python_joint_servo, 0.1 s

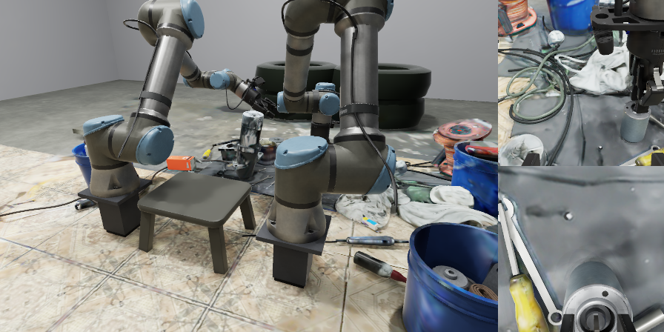R joints -72 -118 -114 -40 92 18, 545 -260 120, -2 0 -100, 0 -100 0, 31. L joints -88 -127 -89 -62 32 100, 661 -39 278, -6 -87 -50, -100 7 0, 75. Camera -655 -435 620, 85 34 -40, 37 -93 0
right.servo_j([-1.261, -2.061, -1.994, -0.693, 1.598, 0.307])
right.gripper.move(0.031)
left.servo_j([-1.537, -2.220, -1.560, -1.082, 0.552, 1.749])
left.gripper.move(0.075)

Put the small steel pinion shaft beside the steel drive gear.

right.servo_j([-1.261, -2.025, -1.985, -0.736, 1.598, 0.307])
right.gripper.move(0.050)
